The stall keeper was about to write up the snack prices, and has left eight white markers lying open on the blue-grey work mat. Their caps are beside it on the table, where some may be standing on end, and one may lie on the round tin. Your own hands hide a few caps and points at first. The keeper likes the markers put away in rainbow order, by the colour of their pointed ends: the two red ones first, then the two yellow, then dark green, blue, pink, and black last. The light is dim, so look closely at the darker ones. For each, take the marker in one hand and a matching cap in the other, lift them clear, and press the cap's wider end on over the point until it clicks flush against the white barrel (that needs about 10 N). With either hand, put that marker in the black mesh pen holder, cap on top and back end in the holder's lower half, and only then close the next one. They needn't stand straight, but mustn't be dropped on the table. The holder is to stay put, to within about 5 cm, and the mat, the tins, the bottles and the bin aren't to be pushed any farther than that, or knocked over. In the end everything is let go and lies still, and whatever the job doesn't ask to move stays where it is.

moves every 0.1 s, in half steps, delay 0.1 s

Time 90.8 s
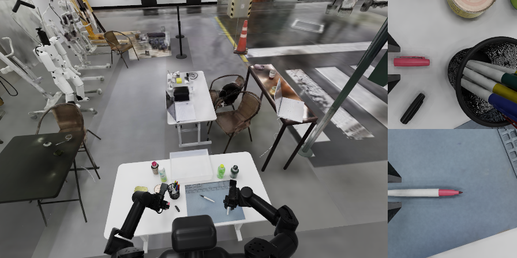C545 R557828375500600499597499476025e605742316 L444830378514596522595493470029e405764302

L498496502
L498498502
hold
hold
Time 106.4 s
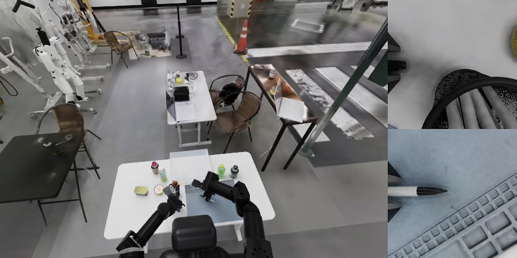C545 R522839395500600500545500589019e559736343 L462839378495598518579493561023e417771299

R500502496500500500486 L504500500500500500484
R500502496500500500490 L502500500500500500489
R500502496498500500490 L500500500500500500489e494496503
R500502498498500500490 L500500500500500500489
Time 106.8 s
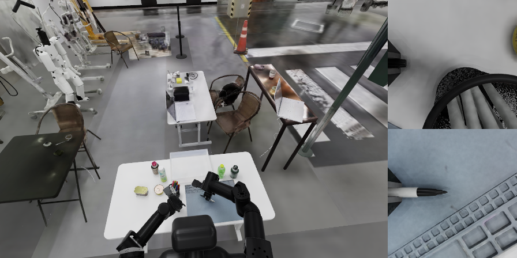C545 R522839395499600500545500589011e560736343 L463839378495598517579493561012e417771299

hold
hold
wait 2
R500492498 L500490500
R500482498 L500480500
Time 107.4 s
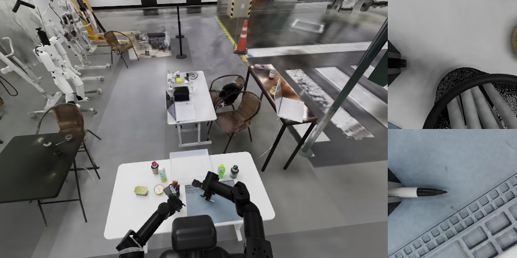C545 R522839395500600500545500589011e560735343 L463839378495598518579493561012e417771300

R500454502 L500454502
R497432506504500502490 L498432504502500498490
R495426510508506515490 L499422508509510489490e452478501
R493432507511514525490 L499420506514520483490e434470497
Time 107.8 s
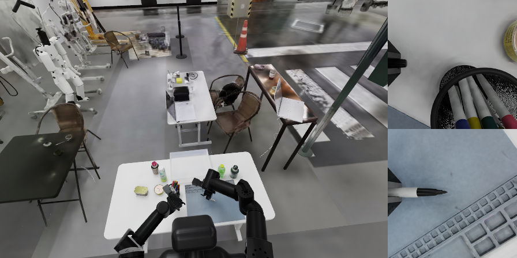C545 R522830394498600501546500589011e566732343 L464829378498598518580491559012e413769300

R490424497514522538490 L501402506524532479490
R478414482515526548490 L515382510531540469490
R466406464514528554490 L529372513535540470490
R453404451512526558490 L543368515539540472490
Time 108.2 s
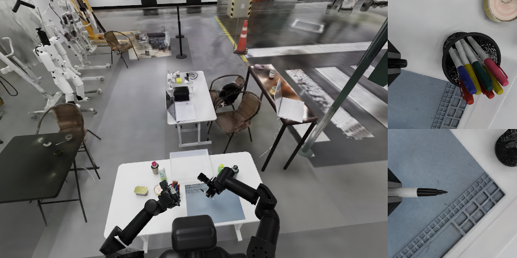C545 R519814392472595513559507580011e587733335 L468808379523591533587466534012e400762298

R450422440508524557490 L557370516543540472490
R453438437508526557490 L554378520545536473490
R451464430504524559490 L558410518547534473490
R452486426500520558490 L558438518549534475490
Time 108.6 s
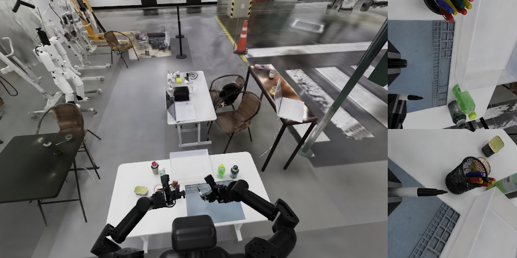C545 R507797380435570530566533568011e606741315 L482780384556565550580441488012e394758297

R455502429498516554490 L559474510549530477490
R459504433497512550490e513544419 L559492510549526477490
R473506451496508536490e502536442 L552504502538520480490
R483506468496506522490 L542508501530514485490
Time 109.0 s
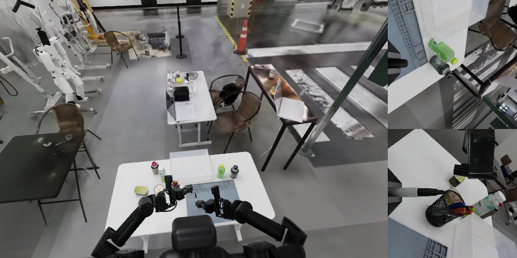C545 R499796369419546536558553562011e611747301 L492775387574538556566440454012e395760295

R491500487499502510490 L526508499515508492490
R494496495 L514508498505504494490
R498496502 L504502500
R500496502 L502504498
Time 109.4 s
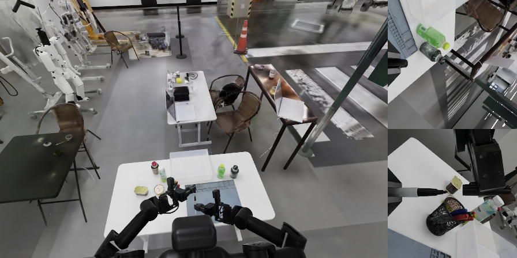C545 R497797366416541536555558560011e611749297 L497776387579527555559442444012e397763293

R500496502
R500496502
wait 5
L500502500
L499510494
L500516486
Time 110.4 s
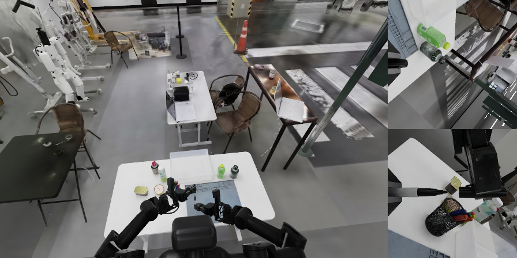C545 R497797366416541537555558561011e611749297 L497777387579527555559442444012e397763292

L499526474
L499532468
L502538464
L502536464
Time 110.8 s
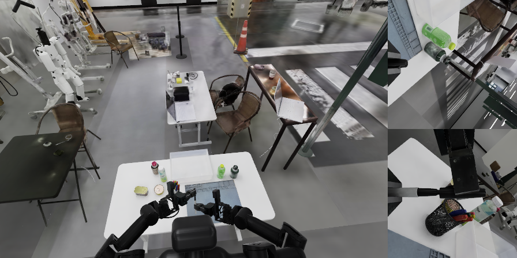C545 R497797366416541537555558561011e611749297 L497781382579526556559442444012e396764288

L502542462496502504490
L504540464496502504490
R500496504 L506544462495504506490
R499494506 L509550457493506505490
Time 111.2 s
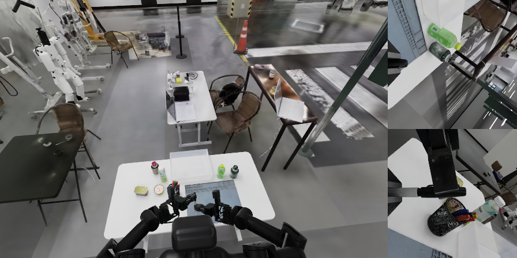C545 R497798365416542536555558561011e611749297 L497786378578526556560442444012e395765284

R499492508 L508546461491506505490
R499488510 L508546461489506505490
R498482516504504502490 L508540467491506505490
R498480518506504505490 L507536469491506505490
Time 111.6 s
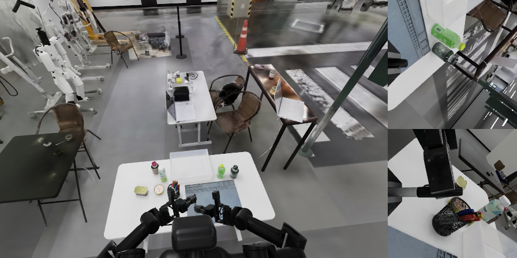C545 R498800364417543535555558560011e611749297 L497788376578527556560443444012e395765282

R498480518506504505490 L507536469491506505490
R498480518506502505490 L507536471491506505490
R500478520506502505490 L509534471491506505490
R500478520506504503490 L509534471491506505490
